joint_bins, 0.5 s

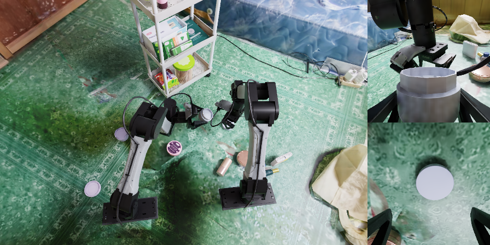R joints -7 137 83 -37 -1 -56, 397 -276 80, -2 2 -100, 75 -66 -3, 98. L joints -25 152 75 63 65 19, 395 -123 162, -1 -99 -11, -99 2 -10, 64. Camera -114 14 1070, 47 -3 -88, -11 -99 -2

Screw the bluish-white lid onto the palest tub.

129 132 132 132 129 130 254 128 128 128 128 128 128 62
